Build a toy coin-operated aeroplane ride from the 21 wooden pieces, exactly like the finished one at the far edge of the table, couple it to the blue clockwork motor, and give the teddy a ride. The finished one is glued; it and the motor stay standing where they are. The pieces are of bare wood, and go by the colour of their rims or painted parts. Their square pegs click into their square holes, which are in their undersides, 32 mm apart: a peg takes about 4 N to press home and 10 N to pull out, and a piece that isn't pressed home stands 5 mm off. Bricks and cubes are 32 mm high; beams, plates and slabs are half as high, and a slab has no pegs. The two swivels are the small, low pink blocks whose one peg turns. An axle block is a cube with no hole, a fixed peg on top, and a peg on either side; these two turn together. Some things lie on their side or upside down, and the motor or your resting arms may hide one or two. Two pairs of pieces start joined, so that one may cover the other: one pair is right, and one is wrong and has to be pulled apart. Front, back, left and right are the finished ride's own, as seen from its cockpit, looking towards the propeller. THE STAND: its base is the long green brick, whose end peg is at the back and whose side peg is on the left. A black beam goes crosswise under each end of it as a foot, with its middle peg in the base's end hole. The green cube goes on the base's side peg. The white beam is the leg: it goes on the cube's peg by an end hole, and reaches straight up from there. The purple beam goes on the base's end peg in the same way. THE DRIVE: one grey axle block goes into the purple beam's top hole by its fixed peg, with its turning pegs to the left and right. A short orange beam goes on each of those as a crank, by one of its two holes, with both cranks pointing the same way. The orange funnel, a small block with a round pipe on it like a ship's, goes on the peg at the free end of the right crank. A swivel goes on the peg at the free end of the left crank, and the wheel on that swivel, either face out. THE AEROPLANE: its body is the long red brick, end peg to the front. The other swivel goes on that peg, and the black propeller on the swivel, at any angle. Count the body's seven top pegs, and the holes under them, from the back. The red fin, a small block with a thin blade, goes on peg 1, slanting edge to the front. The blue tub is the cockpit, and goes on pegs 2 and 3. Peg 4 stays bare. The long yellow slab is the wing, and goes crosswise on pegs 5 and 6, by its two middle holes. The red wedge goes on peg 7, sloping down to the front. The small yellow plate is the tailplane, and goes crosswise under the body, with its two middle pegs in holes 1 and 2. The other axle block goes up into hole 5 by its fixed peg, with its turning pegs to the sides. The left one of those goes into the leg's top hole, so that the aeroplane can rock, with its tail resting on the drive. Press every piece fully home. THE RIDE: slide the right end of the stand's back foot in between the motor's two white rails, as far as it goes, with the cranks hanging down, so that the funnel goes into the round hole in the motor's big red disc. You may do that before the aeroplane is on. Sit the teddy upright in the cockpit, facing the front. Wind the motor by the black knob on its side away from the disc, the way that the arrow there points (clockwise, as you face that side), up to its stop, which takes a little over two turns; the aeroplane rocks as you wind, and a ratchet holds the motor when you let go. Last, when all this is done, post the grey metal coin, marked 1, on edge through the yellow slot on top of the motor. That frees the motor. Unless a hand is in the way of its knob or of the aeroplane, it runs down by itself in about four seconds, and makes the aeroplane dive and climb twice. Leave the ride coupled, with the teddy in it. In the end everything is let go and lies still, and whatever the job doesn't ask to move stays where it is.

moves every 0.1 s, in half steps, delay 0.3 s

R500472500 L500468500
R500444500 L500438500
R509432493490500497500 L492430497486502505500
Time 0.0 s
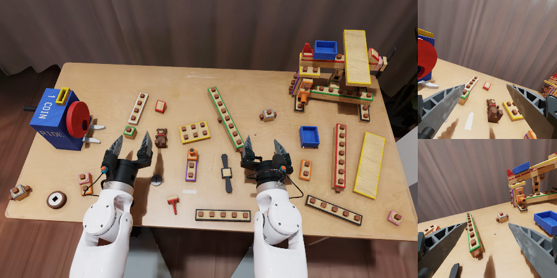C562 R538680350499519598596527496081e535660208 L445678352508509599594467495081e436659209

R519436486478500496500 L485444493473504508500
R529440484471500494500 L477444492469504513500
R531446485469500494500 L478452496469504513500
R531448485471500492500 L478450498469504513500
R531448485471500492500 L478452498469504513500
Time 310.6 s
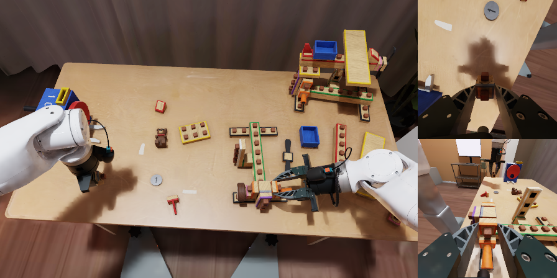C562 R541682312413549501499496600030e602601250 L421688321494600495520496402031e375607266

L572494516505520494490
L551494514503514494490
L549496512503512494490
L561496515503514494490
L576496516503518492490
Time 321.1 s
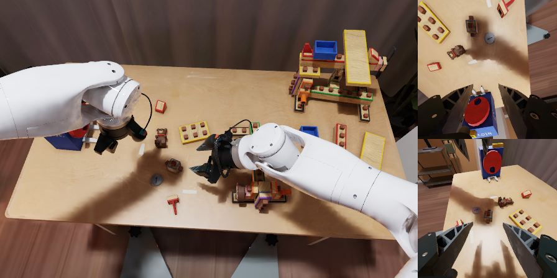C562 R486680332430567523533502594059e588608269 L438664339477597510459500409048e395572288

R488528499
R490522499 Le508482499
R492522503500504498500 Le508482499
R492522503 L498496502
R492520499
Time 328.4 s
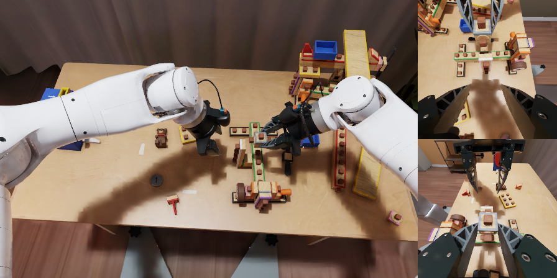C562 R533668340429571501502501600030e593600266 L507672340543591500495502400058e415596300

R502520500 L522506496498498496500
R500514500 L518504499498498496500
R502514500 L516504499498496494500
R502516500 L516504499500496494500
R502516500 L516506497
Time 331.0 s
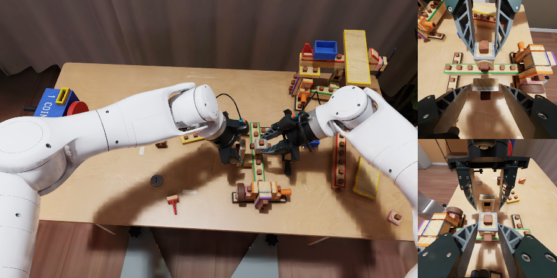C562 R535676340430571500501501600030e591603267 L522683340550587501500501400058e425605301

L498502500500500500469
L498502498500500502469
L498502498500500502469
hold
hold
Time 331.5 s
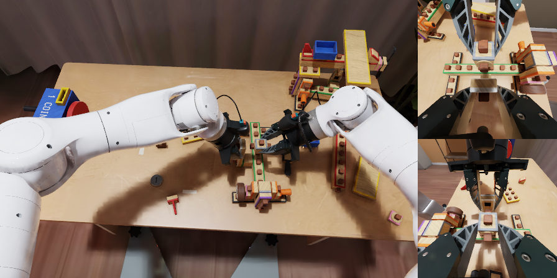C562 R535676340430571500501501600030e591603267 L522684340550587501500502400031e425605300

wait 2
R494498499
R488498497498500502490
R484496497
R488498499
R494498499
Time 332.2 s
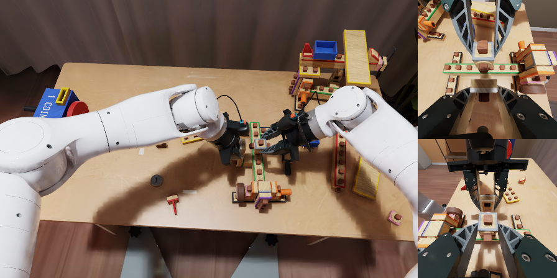C562 R534676340430571500501501600030e591603267 L522684340550587501500502400031e425605300

hold
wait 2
R496498500
R496496500504500502490
R496498500
R498500498
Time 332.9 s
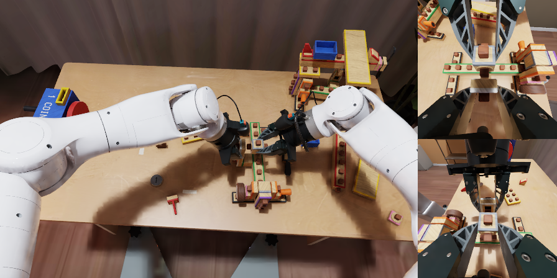C562 R532676339429571499500501600030e591603268 L522684340550587501500502400031e425605300

R496500498
R492500499
R492500501
R490500499
R490500499
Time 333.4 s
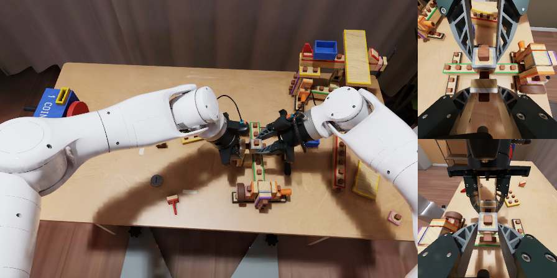C562 R531676339429570500500500600030e591603267 L522684340550587501500502400031e425605300

R492498501
R496498500
hold
hold
hold
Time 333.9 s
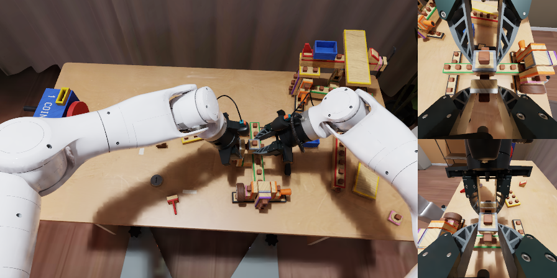C562 R530676339429570501500500600030e591603267 L522684340549587501500502400031e425605300

R494498500498500500490
R492498501
R490498501
R488498499
R486498499
R486498499
R484498501
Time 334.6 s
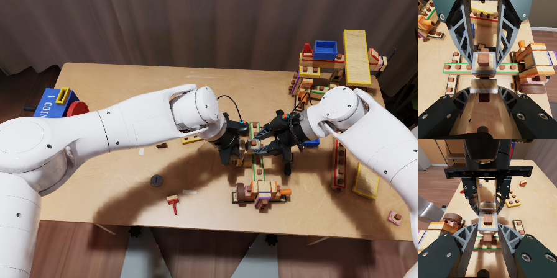C562 R529676339429571500501501600030e591603268 L522684340549587501500502400031e425605300

R482498499
R484498499
R486498499
R494498499 L504498500
R500498500 L504498500
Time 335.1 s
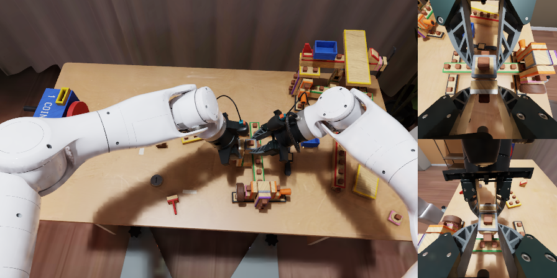C562 R527676339429571500502501600030e591603268 L521684340549587501500502400031e425605300

R504498500 L504498500
R508498499 L504498500
R510498499
R508498499
R506498500
R504500500
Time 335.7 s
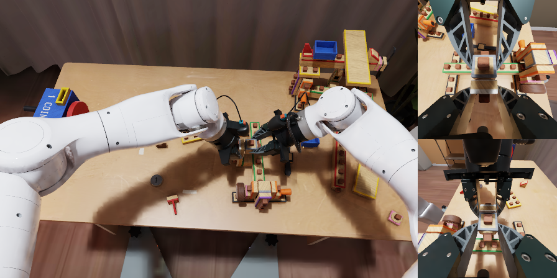C562 R528676339429570500500501600030e591603268 L521684340549587501500502400031e425605300

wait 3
R498500500506500498490
R494500502512500499490
R494500502514500499490
R496500500514500501490
R496500500508500501490
R496500500
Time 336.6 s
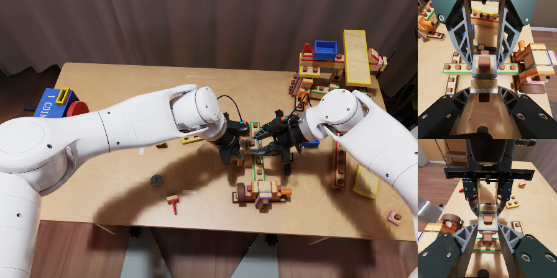C562 R528676339429571503500496600030e592602266 L522684340550587501500502400031e425605301

R496500500
R496500500
R496500500
R496500500
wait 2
R498500500502500500520
R498500500502500500520
R500500500500500500516
hold
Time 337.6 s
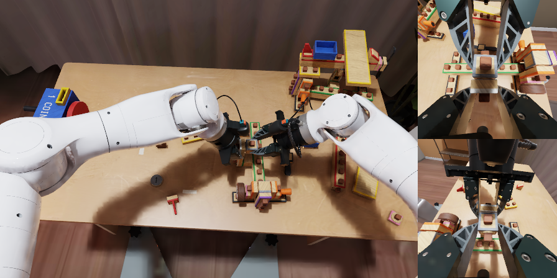C562 R528676340429570507501491600031e593602264 L522684340550587501500502400031e425605300

hold
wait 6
L500500500500500500519
L500500500500500500519
L500500500500500498516
hold
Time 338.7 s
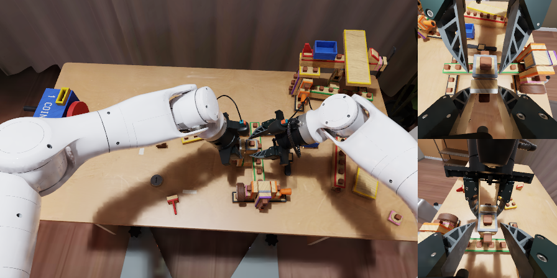C562 R528676340429570507501490600049e593602264 L522684340549587501500502400032e425605300

hold
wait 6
R520480496 L486474499
R540458495 L472448498
R560442493 L476428502504510504510
R567436484 L488426497507522507510
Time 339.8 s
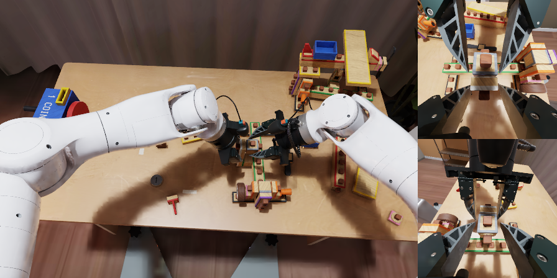C562 R528675339429570507500491600049e594602264 L521684339550587501500501400048e424604300

R564442479 L502442496509526507506
R558448475 L510458495509524507500
R554452473 L511466493507524507500
R535468485 L508476499504514506500
R535468485 L508476501506514505500
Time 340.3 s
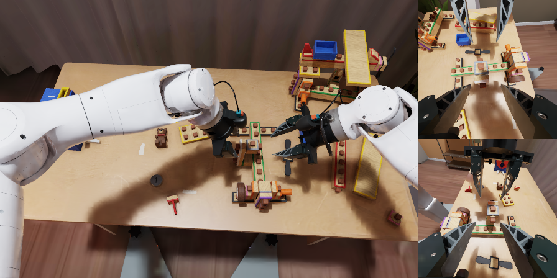C562 R542663334429570506500491600049e599597256 L518669338547588497486504401058e421595301

R542462474 L510474495507520507500
R556454473 L514466495509524507500
R535468485 L508476497506516503500
R535468485 L508478497504516506500
R542460474 L508474495505520508500
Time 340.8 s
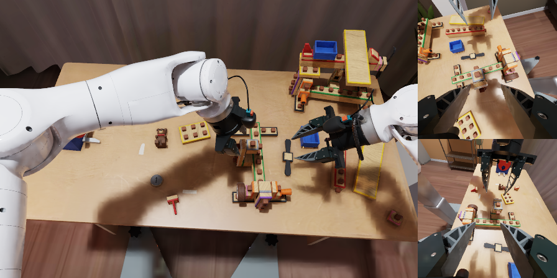C562 R553654328429570506500491600049e603594247 L520663336541591493468508406058e427588302

R554452473 L514466495509524507500
R535470485 L508478499506514505500
R535470485 L510482495506520505500
R544462476 L513480491509532509500
R533470487 L519484490511536511500
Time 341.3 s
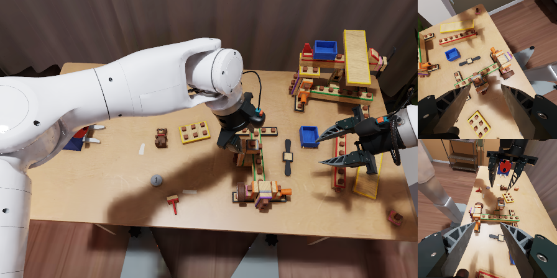C562 R564645322429570507500491600049e606591240 L523656334536593491452510413058e434581302

R512488499 L519492490511536511500
L517508491511536511500
L517518491511536511500
L517534489511536511500
L519544486511536511500
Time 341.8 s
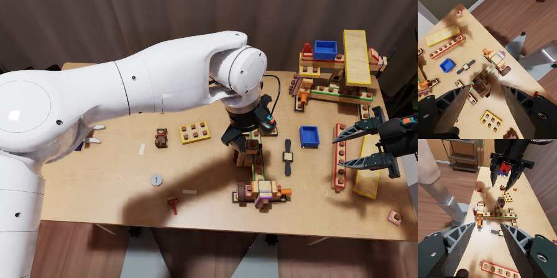C562 R569641318429570507500491600049e606590237 L526654332526596489429511431058e442578302

L517560485509536513500
L517570485509536513500
L517574485509534511500
L517570485509532509500
L509546489505522508500
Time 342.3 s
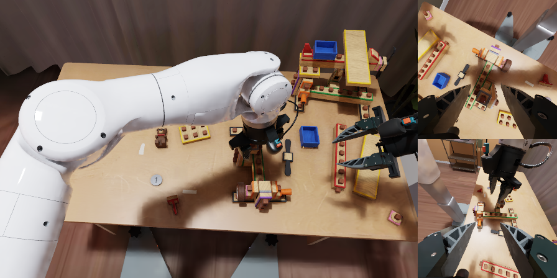C562 R569640319429570507500491600049e606590237 L531664329514599492409509460058e454581300

L509538491505518508500
L508536497507518507500
L509538489504518506500
L507532493504514504500e515530493
L504518498502508504500e508524495
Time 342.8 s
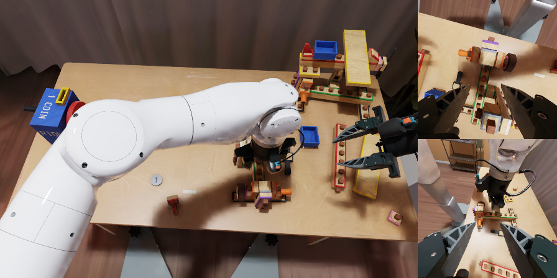C562 R569640319429570507501490600049e606590236 L534678327505600496402504482058e463587297

Re500488502 L505514492498506502500
Re500488502 L506514498502508502500
L506516496502508502500
L504516496502508504500
R500504498 L504516498502508504500
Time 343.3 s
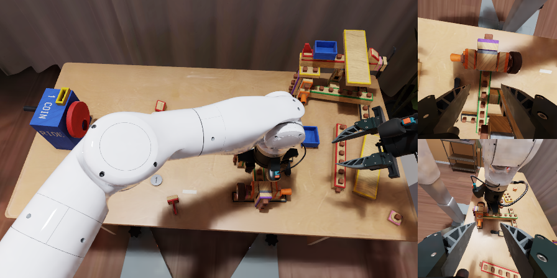C562 R569640319429570507501490600049e606590236 L536684326502600498400502493058e467592296

L504516498502508502500
L502510500
L500504500
Le498510500
Le498510500
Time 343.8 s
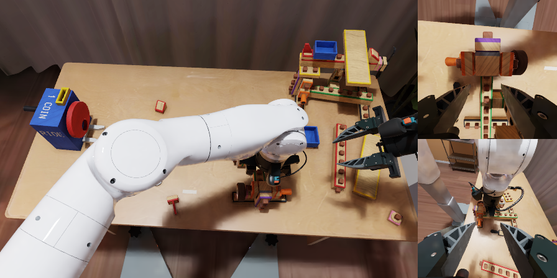C562 R569640319429570507501491600049e606589236 L537687325500600499400500499058e469594295

hold
hold
hold
hold
hold
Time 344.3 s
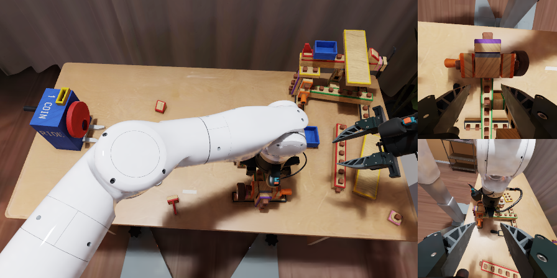C562 R569640319429570507501490600049e606589237 L537688324500600499400500500058e469596295

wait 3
L496520504502500500500
L495534506504500500500
L494538502
L498532498
L500526496
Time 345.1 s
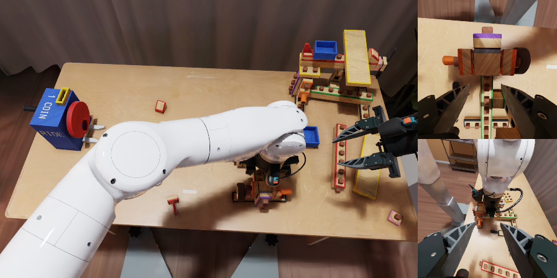C562 R569640319429570507501490600049e606589237 L536689326500600501400500500058e469596294

L502522496
L502520498e501528494
L502514496e498526496
L503514490
L502516496
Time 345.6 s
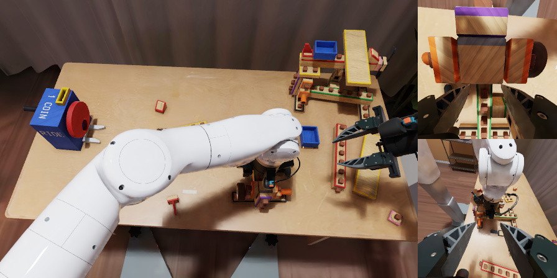C562 R569640319429570507501490600049e606589237 L536696327500600502400500500058e470601293

L500518498
L502512496500502500460
L502504496500502500460
L504502496500502500460
L502502496500502500469
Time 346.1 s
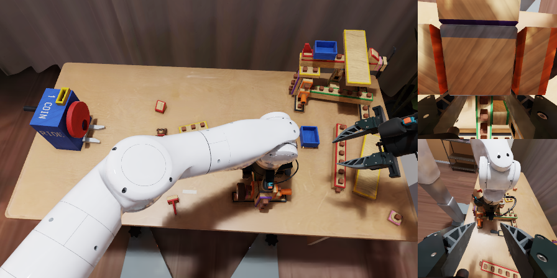C562 R569640319429570507501490600049e606589237 L535699327500600502400500499045e470605293

L502500496500502500469
L502500496500502500469
hold
hold
hold
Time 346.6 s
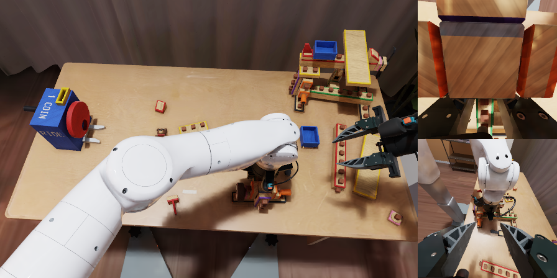C562 R569640319429570507501490600049e606589237 L536699326500600502400500500031e469604293

hold
L500474498
L500446498
L495412510502492500490
L487396517502486500490
L483384517502486500490
L481376516504484500490
L473378518504476498490
